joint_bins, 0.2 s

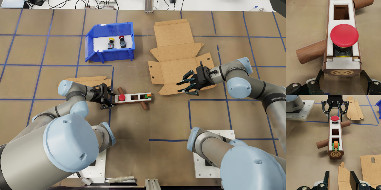R joints 70 -104 136 -96 -46 -126, 328 -151 173, -7 76 -64, 100 9 0, 36. L joints -62 -82 -154 -51 56 119, 298 212 36, 4 -62 -79, -100 -8 1, 61. Camera 28 52 959, 31 -1 -95, 0 -100 1

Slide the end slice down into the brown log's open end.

128 128 128 128 128 128 103 131 135 130 117 129 131 233
